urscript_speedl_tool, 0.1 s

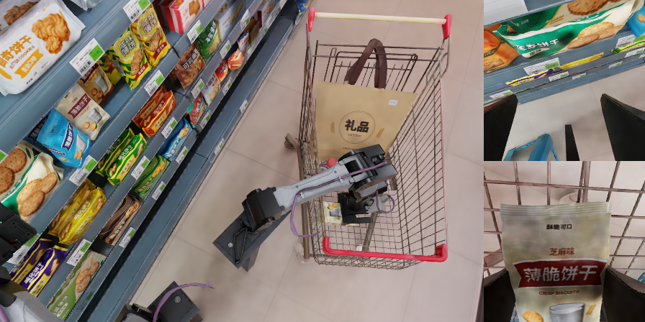R 411 1198 341, 21 97 -12, -1 -12 -99, 76. L -440 563 115, -57 59 57, 70 -1 71, 87. Camera 744, 1 90 43, 100 -1 0

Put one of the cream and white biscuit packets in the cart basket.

speedl(in_tool([-0.006, -0.003, 0.013, -0.01, 0.02, 0.00]), a=5) # right
rq_move(46) # right
speedl(in_tool([0.000, 0.000, 0.000, 0.00, 0.00, 0.00]), a=5) # left
rq_move(0) # left
